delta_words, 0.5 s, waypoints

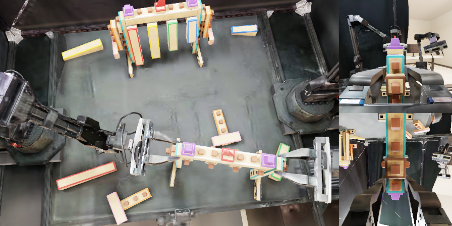R 265 670 90, -95 28 15, -15 0 -99, 31. L 8 681 130, 94 -29 -15, -16 1 -99, 31. Camera 910, -1 95 32, 100 1 0

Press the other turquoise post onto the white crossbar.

R left 6 away 2 tipaway 0 close 31 L right 1 down 4 away 1 tipleft 1 close 31
